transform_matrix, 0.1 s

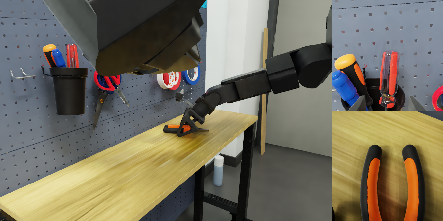R 528 -103 13, 55 35 -76, 54 -84 0, 96. L 470 286 310, 99 12 2, 12 -99 -8, 37. Camera -44 625 348, 64 -72 -28, -75 -67 0
right matrix: 0.636 0.540 0.552 0.528 0.407 -0.842 0.354 -0.103 0.656 0.000 -0.755 0.013; gripper: 0.096
left matrix: -0.008 0.116 0.993 0.470 -0.080 -0.990 0.115 0.286 0.997 -0.078 0.017 0.310; gripper: 0.037

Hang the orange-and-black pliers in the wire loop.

right matrix: 0.632 0.539 0.557 0.530 0.408 -0.843 0.352 -0.102 0.659 0.004 -0.752 0.016; gripper: 0.097
left matrix: -0.008 0.116 0.993 0.471 -0.079 -0.990 0.115 0.286 0.997 -0.078 0.017 0.310; gripper: 0.038
